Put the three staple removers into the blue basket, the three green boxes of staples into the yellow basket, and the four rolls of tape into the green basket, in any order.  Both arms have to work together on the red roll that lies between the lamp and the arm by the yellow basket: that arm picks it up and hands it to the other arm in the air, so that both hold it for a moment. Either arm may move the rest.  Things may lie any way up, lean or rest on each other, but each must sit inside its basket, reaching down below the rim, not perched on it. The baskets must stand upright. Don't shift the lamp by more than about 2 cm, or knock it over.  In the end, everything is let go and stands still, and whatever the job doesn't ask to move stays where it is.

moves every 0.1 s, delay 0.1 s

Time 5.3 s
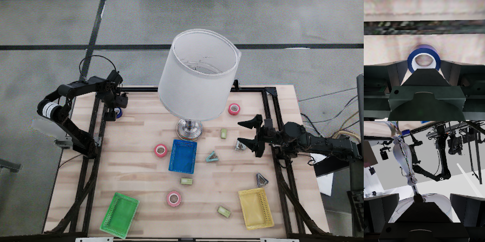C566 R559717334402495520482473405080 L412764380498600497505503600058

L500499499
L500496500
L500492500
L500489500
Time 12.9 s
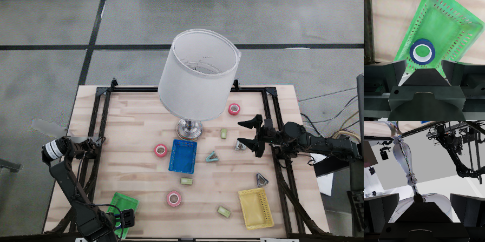C566 R559717334402495520482473405080 L430750249497600503599503516065

L502488504
L503489506
L502491506500500500513
L502494506500500500513
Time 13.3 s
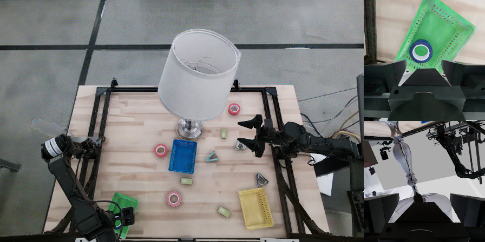C566 R559717334402495520482473405080 L431746250497600503599503517068

L502497503500500500508
hold
hold
hold
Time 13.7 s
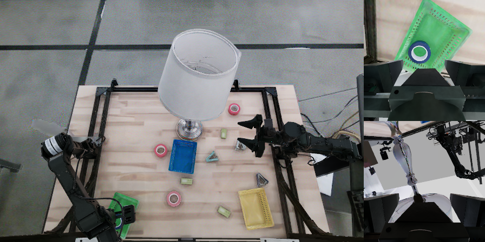C566 R559717334402495520482473405080 L432744251497600502599503517078

R500501500
R498502499502499497500
R496504497503498493500
R494507496505497490500
R492510495506496487500
R491512494507495485500
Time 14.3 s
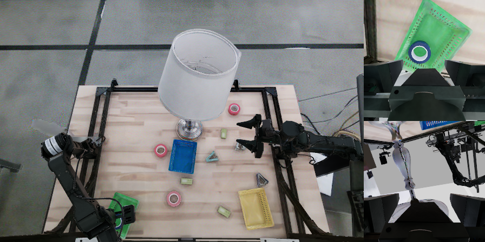C566 R557718333402503517483480404080 L432744252497600502599503517078

R489514493507493483500
R488517492508492482500
R486519492508491481500
R485522491508490480500
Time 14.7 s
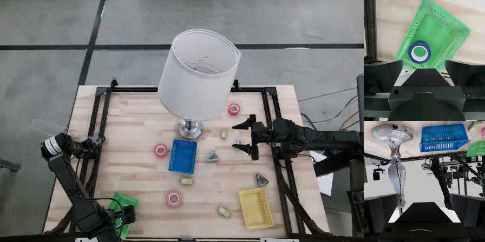C566 R553723330404525509489493401080 L432744252497600503599503517078

R485524492507489479500
R486526491506488480500
R486527492505487480500
R486529492504487481500
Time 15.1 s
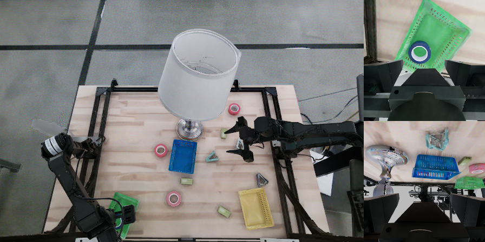C566 R548733327414551498505503400080 L432745252497600503599503517078

R487530492503488482500
R489529492503488484500
R491528492502488485500
R492527493501489487500
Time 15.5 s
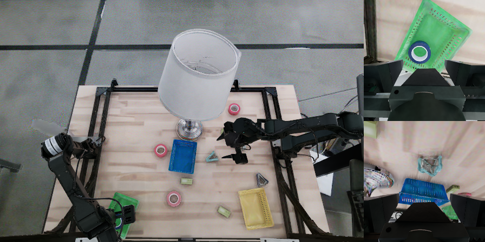C566 R543745323431571486523504403080 L432745252497600503599503517078

R494524494500491489500
R496520496500493491500
R498515497500495493500
R499509499500497496500
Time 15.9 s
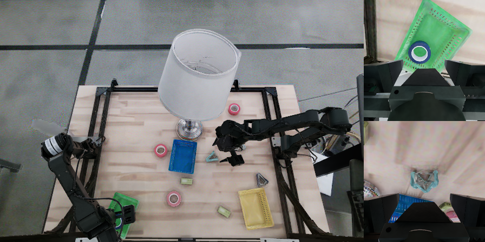C566 R541753321444580479535499406080 L432745252497600503599503517078

R499504500
R500502500
hold
hold
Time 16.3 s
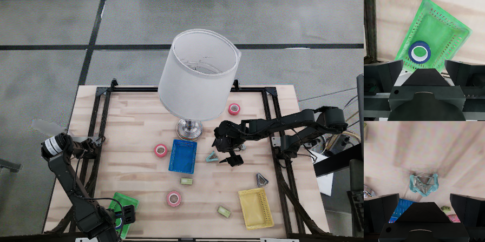C566 R541754321446581478536498407080 L432745252497600503599503517078

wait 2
R498506500500500500489
R495511500500500500489
R494513499500500500493
R494513498
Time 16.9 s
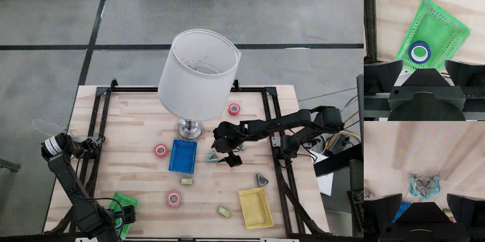C566 R539757321446581478536498407070 L432745252497600503599503517078

R494513499
R496509499
R497508499
R497509499
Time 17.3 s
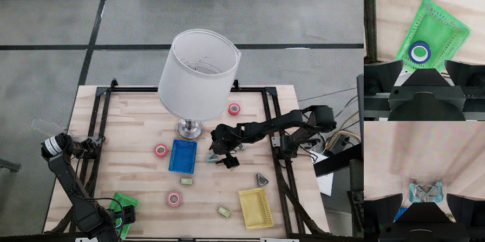C566 R538762321446581478536498407069 L432745252497600503599503517078

R498507499
R500503500500500500460
R500500500500500500460
R500500500500500500460
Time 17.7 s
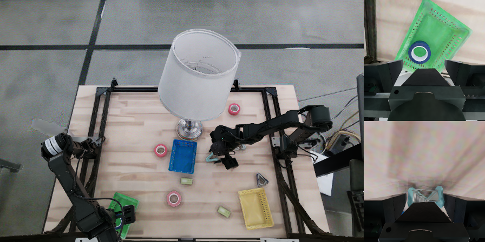C566 R537764320446581478536499407047 L432745252497600503599503517078

R500499500500500500464
R500499500500500500475
R499499500500500500476
R500499500500500500476
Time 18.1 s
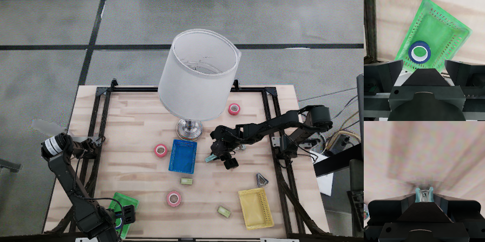C566 R537764320446581478536498407025 L432745252497600503599503517078

R499499500500500500476
R501496500
R503492501
R500488500
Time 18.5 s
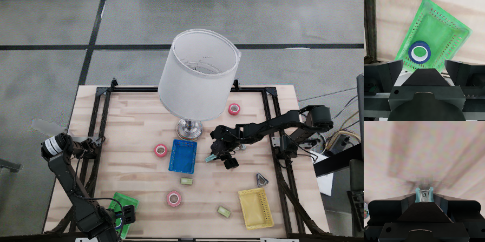C566 R537763320447582478536498407025 L432745252497600503599503517078

R497485500
R496484500
R497490500
R494492498
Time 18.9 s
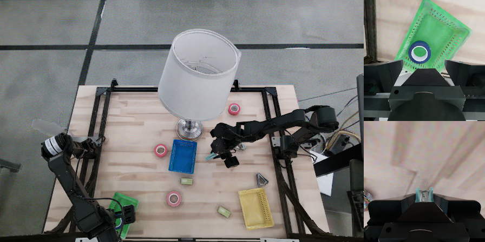C566 R537758321447582478536498407025 L432745252497600503599503517078

R491491497
R493494498
R497498499
hold
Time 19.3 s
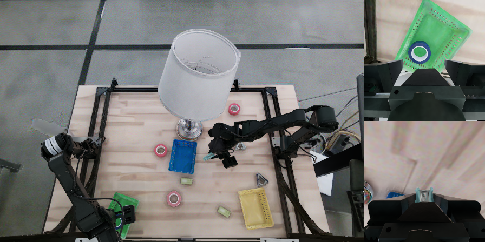C566 R534755320446581477537498407025 L432745252497600503599503517078

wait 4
R496497498500501500490
R492495496500502499490
R490491494500503499490
R491491493500504498490
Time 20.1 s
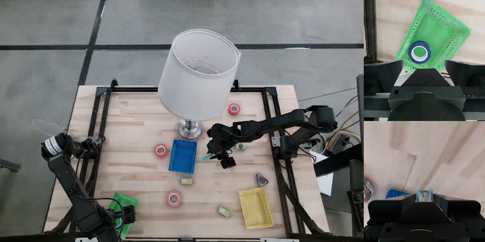C566 R532754319447582479535498406025 L432745252497600503599503517078

R492491492501504498490
R491491493501504498490
R493493494500503498490
R493491494500503498490
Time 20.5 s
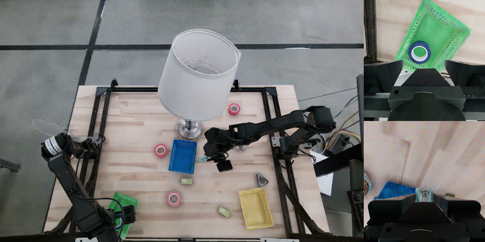C566 R528750316448583482530498405025 L432745252497600503599503517078

R493491492500504498490
R492491492501504498490
R492491492501504498490
R493491493500503498490
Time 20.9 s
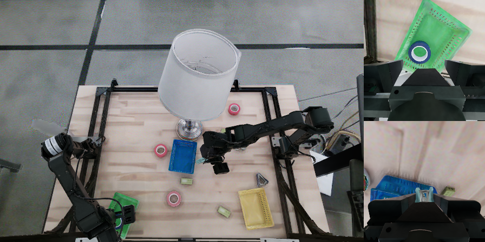C566 R525747313450585486525498403025 L432745252497600503599503517078

R493491493500503498490
R492491493500504498490
R491491493501504498490
R490491493501504498490
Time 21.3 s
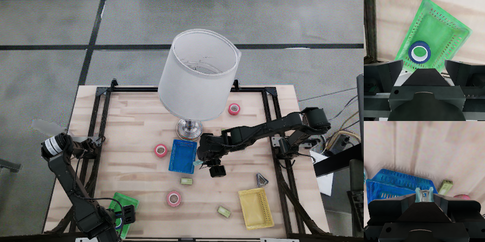C566 R522743310452587488520498402025 L432745252497600503599503517078

R491492494500504498490
R490494495500504498490
R488495497501504498490
R487494498501504498490
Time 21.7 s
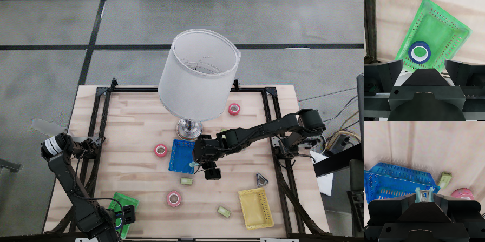C566 R518741308454588491515498401025 L432745252497600503599503517078

R487494497500504498490
R489496498500503498490
R488499501500503499490
R488503503501504498490
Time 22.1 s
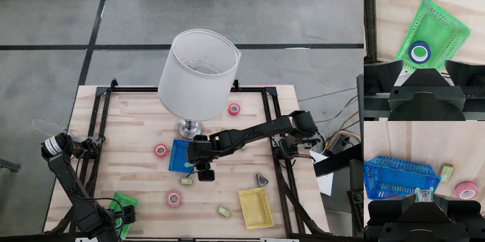C566 R513739307456589494510498401025 L432745252497600503599503517078

R487504505501505498490
R486503505500504498490
R489503504500503498490
R491506505500503498490
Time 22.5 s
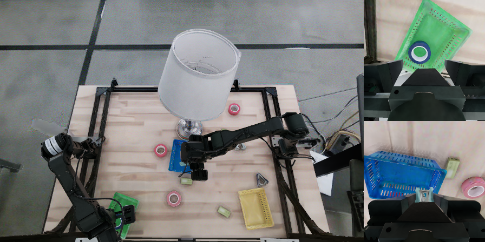C566 R508740308458591497504499400025 L432745252497600503599503517078

R492510505500503498490
R492511505500503499490
R492511506501504499490
R493508505501503499490
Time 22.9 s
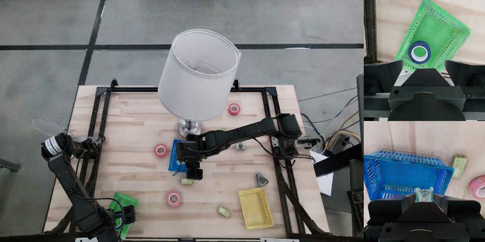C566 R505744310460592499500499400025 L432745252497600503599503517078

R495510502
R497513501
R498515500
R498515500
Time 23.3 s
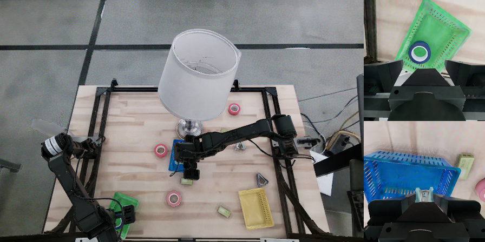C566 R503749311461592501498500400025 L432745252497600503599503517078

R498512500
R498512501
R497513500
R497515500
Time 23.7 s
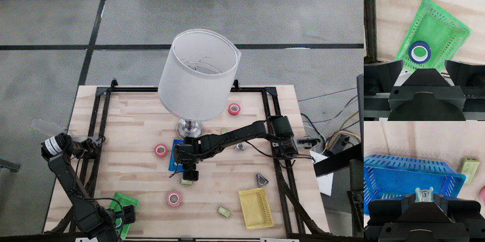C566 R502754311461592501498500400025 L432745252497600503599503517078

R499510500
R499508501
R498509501
R498507500500500500529
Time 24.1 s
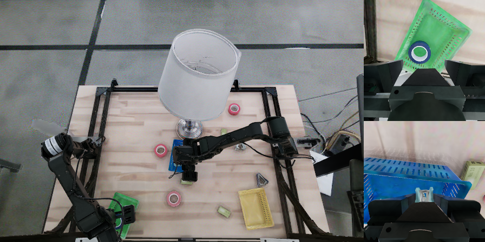C566 R502758311461592501498500400025 L432745252497600503599503517078

R500503500500500500529
R500499500500500500524
R501500500500500500506
R502493500
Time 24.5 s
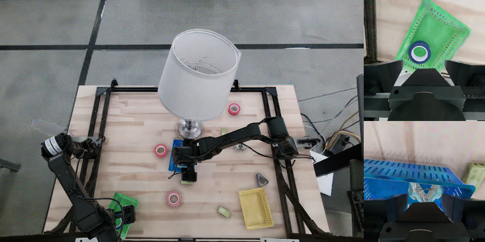C566 R501760311461592501498500400052 L432745252497600503599503517078

R503488500
R503485500
R502484500
R503485500
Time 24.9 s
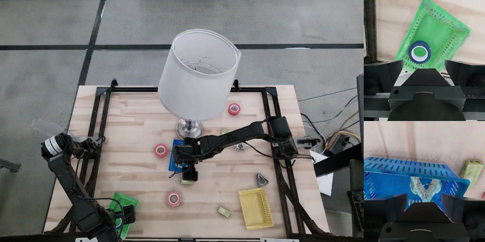C566 R502755311461592501498500400053 L432745252497600503599503517078

R503485500
R503485500
R502488500
R503489501500500500521
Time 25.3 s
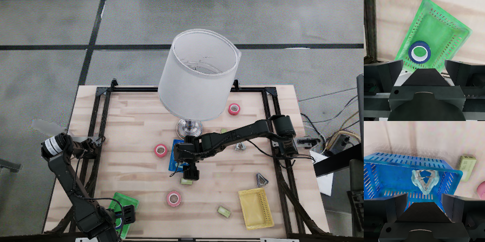C566 R503750311461592501498500400053 L432745252497600503599503517078

R504487502500500500521
R505485503500500500513
R503491502
R501496500
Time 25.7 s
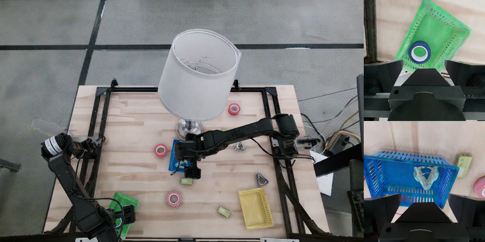C566 R505745312461592501498500400073 L432745252497600503599503517078

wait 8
L501500502
L502500505
L504500509499498500500
L507501512499496499500
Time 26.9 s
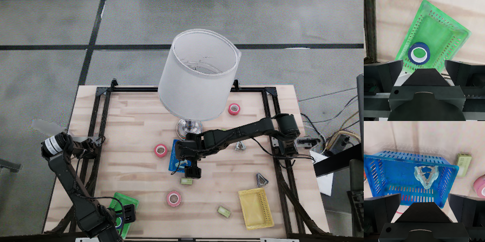C566 R505744312461592501498500400073 L432745253497600503599503517078

L507502513499495500500
L507501513499495500500
L506501513499495499500
L506502513499494499500
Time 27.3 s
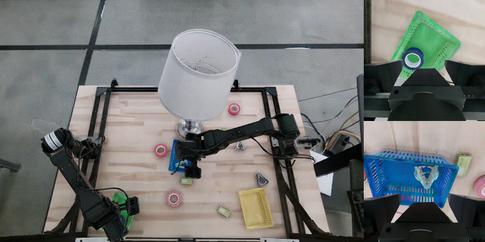C566 R505744312461592501498500400073 L435745258497600502597502523078

L507502513499494499500
L507501513499494500500
L506501513499495500500
L506502513499494499500
